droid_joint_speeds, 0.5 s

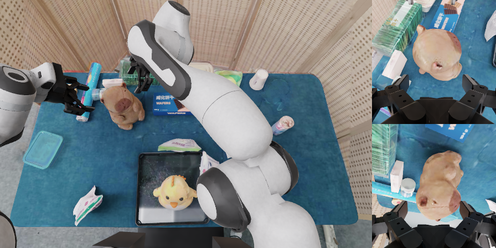R joints 15 57 19 -52 21 107 40, 662 199 201, -24 54 -81, -91 -41 0, 85. L joints 1 15 21 -118 -50 123 73, 582 354 198, 24 -52 -82, -91 -42 0, 85. Camera 251 -15 873, 35 1 -94, 5 -100 1

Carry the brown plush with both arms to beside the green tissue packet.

[0.01, 0.01, 0.00, -0.12, 0.00, 0.12, -0.05, 0.00, -0.02, 0.10, -0.02, -0.01, -0.10, 0.08, 0.09, 0.00]
